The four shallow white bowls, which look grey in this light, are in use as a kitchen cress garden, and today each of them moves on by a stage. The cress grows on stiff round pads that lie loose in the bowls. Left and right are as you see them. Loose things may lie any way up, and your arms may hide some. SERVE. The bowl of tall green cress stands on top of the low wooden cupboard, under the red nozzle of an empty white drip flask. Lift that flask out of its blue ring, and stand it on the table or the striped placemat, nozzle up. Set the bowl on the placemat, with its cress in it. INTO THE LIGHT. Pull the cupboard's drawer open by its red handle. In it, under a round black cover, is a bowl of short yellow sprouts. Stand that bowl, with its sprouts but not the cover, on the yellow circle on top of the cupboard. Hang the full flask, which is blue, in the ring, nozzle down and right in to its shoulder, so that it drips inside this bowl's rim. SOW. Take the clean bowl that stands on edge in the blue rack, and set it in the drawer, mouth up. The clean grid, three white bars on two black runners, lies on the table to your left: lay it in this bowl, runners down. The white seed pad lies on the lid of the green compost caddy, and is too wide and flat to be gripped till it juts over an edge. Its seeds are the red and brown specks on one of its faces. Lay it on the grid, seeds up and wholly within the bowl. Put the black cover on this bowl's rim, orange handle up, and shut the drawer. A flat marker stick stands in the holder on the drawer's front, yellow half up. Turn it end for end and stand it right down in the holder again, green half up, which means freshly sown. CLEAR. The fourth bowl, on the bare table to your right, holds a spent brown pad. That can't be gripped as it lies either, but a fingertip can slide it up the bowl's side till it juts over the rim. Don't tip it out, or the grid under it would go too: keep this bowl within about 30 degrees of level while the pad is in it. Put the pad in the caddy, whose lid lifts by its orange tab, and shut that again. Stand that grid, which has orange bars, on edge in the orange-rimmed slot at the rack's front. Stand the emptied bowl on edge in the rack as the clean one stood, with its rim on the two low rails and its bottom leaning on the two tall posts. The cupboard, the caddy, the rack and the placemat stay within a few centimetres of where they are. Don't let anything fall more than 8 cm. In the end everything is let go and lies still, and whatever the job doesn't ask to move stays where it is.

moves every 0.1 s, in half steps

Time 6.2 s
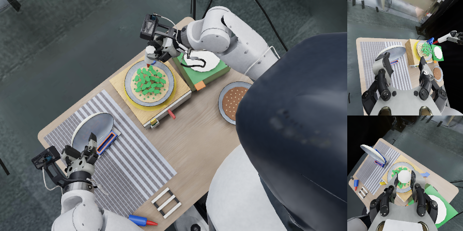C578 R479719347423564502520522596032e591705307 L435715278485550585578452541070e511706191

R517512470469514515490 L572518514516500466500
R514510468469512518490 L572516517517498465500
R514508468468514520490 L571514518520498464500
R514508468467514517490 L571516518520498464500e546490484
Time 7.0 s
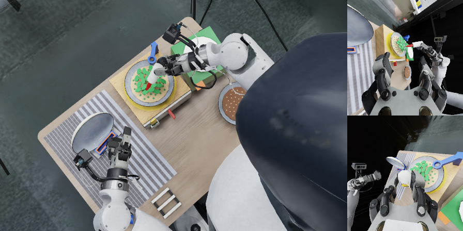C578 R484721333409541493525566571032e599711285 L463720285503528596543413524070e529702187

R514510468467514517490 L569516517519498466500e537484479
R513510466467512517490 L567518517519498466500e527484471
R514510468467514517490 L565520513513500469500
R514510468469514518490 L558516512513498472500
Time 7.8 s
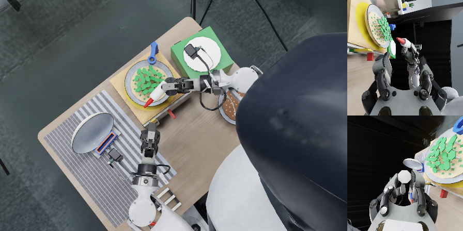C578 R490724320401514498512595529032e603709261 L483724290508505600507400505070e538698182

R513512469469512515490 L525506505505498488500e498494480
R512510474474512512490 L517504504505498491500e488498474
R510508479481510510490e518490476 L516508500502502494500
R506506490489506507490e521498497 L510504501
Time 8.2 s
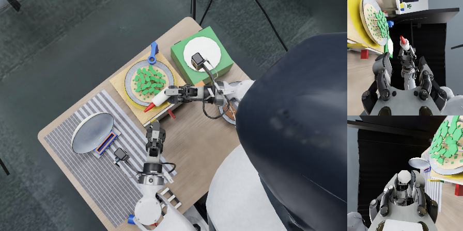C578 R491725316400505504505599512032e604706253 L486724291507502600501400502070e537697179

R505508485492502503490 L504502501
R505504488490502505490 L504502501
R505504485489504507490 L504502501e486500483
R506504487488504508490 L503502500501500498500e486500480
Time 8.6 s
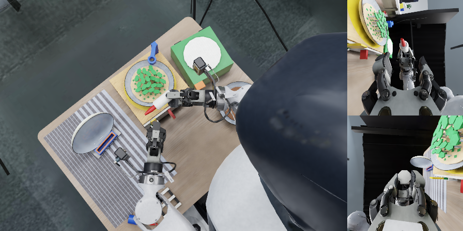C578 R492726313400501505501600505032e606705252 L486724292507501600501400501070e536697178

R506506487486506507490e518496494 L507504498
R504506493492504503490e521500503 L506504500
R502506491
hold
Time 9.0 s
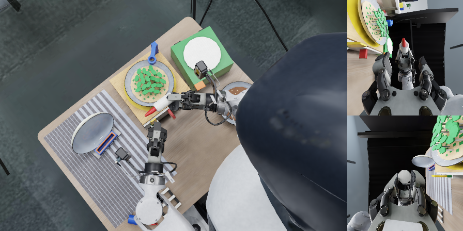C578 R493726312400499508499600500032e608705251 L487724291507501600501400501070e535697178

hold
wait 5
L499502526500504500500
L498502546500508500500
L496496551502510501500
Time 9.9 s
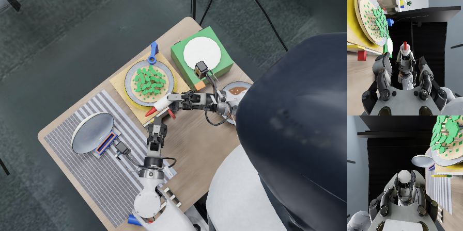C578 R493726312400499508499600500032e609705251 L487725297510501599500400501070e533699180

L496498541502508501500
L500500534
L502498528
L502496523
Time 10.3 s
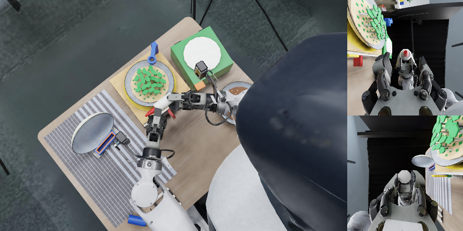C578 R493726312400499508499600500032e609705251 L487726303513501599501400501070e529702185

L500496518e486506504
L501498517e484504500
L503498515
L501498514
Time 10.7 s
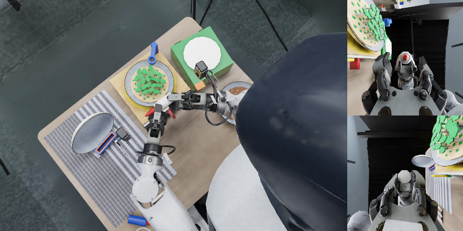C578 R493726312400499508499600500032e609705251 L488726306513501599501400501070e528702185

L500498516
L499498510500500500460
L500498506500500500460
L499498502500500500460
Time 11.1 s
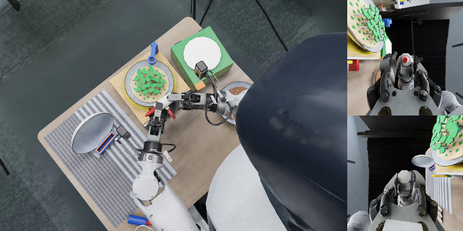C578 R493726312400499508499600500032e609705251 L488726307513501599501400501036e527703186

L499498502501500498460
L499498502501500498469
L499498502500500500469
L497496503500500500469
L499496502
L499496502
L499496502
L499496502
L499496502
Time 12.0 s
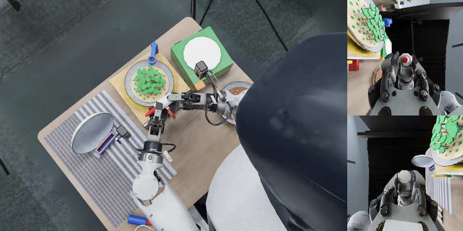C578 R493726312400499508499600500032e609705251 L488726307513501599501400501032e527703186

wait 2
R498500499500500500539
R498500499500500500539
R500500500500500500534
R500500500500500500514
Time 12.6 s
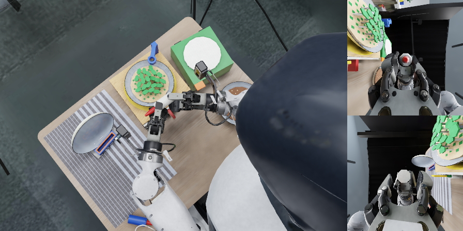C578 R493726312400499508499600500069e609705251 L488725307513501599500400501032e527703186

hold
hold
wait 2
R530500499
R559502495
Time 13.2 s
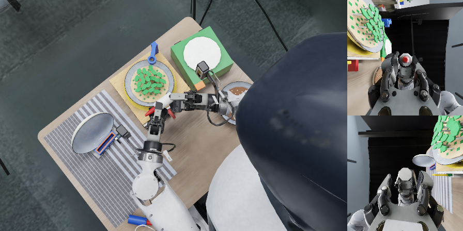C578 R496725311400498507498600500070e610704250 L488725307513501599500400501032e527703186

R579508497
R551510496
R534518497505496485473 L510510479501508514490
R528522495510492479473 L519520459499516528490
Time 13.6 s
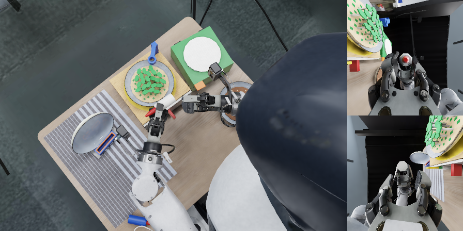C578 R505728310400504506504600502054e617702249 L489726305517501599508400500032e526703185

R524530497513492472482 L526532448496520533490
R512540495514490468500 L526530448497520531490
R502536494516488469500 L526528448497520531490
R495534496517488467500 L524528447498520533490
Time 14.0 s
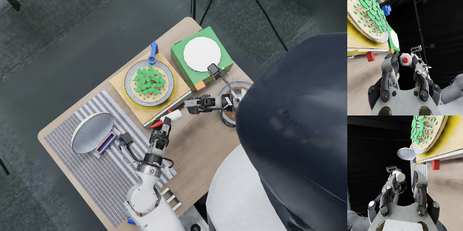C578 R508736309404526500526596513044e621702252 L494731295530507595531405498032e522701177

R493532496517488467500 L524526447498520533490
R490530497516486469500 L526528448496520533490
R490532497516486469500 L527528447496520533490
R491530498516488469500 L527526447498518533490
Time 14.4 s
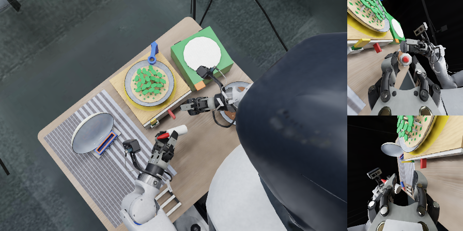C578 R506744308413549496546585527044e621705258 L499736285540517590553415493032e519699170

R491530495516488469500 L524528447498518533490
R490532497517488467500 L524526447497518531490
R490528497515488473500 L523526449497520531490e485480459
R491522498511490478500 L526524448500520531490e482476456
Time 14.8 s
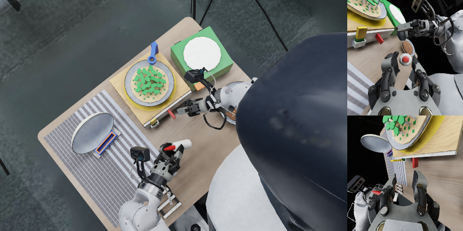C578 R505750307424565496559571538044e618707265 L503740276546527585568428486032e518696164

R496524499511492478500 L527526447498520533490
R493520499511492481500 L528526448497520531490
R494520498510492482500 L526524448500518531490e496472462
R496518499507494482500 L523522449500518531490e492468457
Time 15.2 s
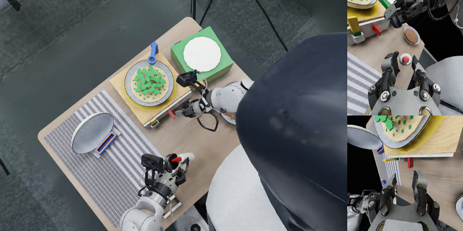C578 R504755307436577497567558547044e615709271 L508746265549540577582449474032e518691156

R496516499507494485500 L530526444497520531490
R496516502507494485500 L528522448498520533490
R497516500506496487500 L527522450500518531490e491462458
R497512500506496490500 L530522447498520530490e479456453
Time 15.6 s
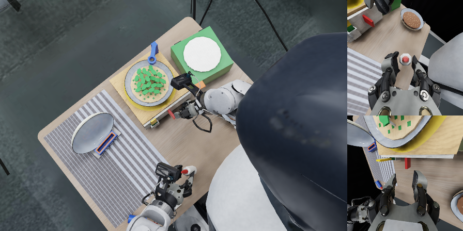C578 R504758306444583499570549551044e612710275 L512751255548552570588469463032e517684149

R498510499505496491500 L532524444497520531490
R499510502505496491500 L531522445497520531490
R499510502504498493500 L531524445498520530490e453448457
R499508502502498494500 L530528447498520530490e438446458
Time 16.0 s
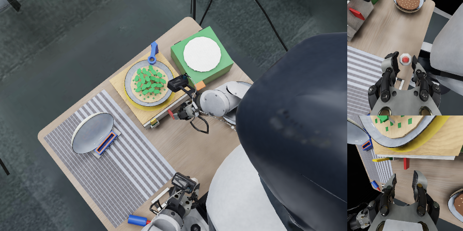C578 R503759306448585500572544554044e610711278 L516756245542564564587490452032e512676141

R500506500 L532540451498520524490
R500504503501500496500 L527544465499514517490
R502504501 L517544470497510513490
L511524483498506506490e483496499
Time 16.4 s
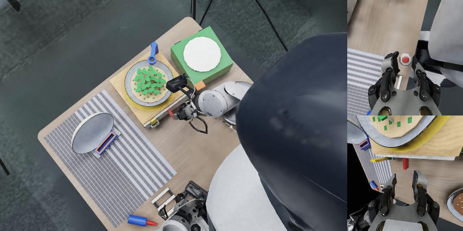C578 R503760306450587500572542555044e609711278 L520764238540570559583500444032e507672139

L505520494e485504503
L501526498
L501528496
L501522498
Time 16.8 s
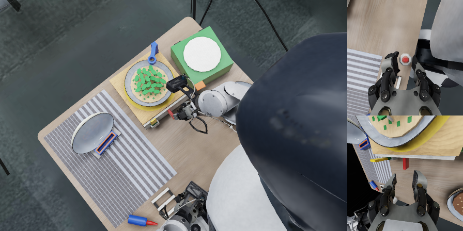C578 R503760306450587500572542555044e609711278 L520768238540570559582500443032e505674140

L501518498
L503516500
L503516500
L503516500
